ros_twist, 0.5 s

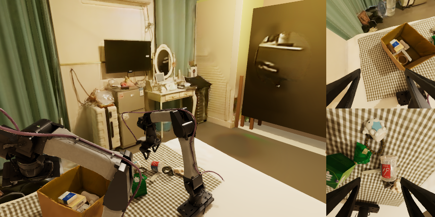R 351 -246 138, 6 -1 -100, 27 -96 3, 82. L 230 340 361, 65 -6 -76, -25 -96 -13, 89. Camera -439 409 772, 68 -66 -32, -69 -72 0

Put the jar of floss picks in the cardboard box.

right_twist: {linear: {x: -0.005, y: -0.041, z: -0.015}, angular: {x: -0.01, y: 0.05, z: 0.01}}
right_gripper: {position: 0.082}
left_twist: {linear: {x: 0.000, y: 0.000, z: 0.000}, angular: {x: 0.00, y: 0.00, z: 0.00}}
left_gripper: {position: 0.090}
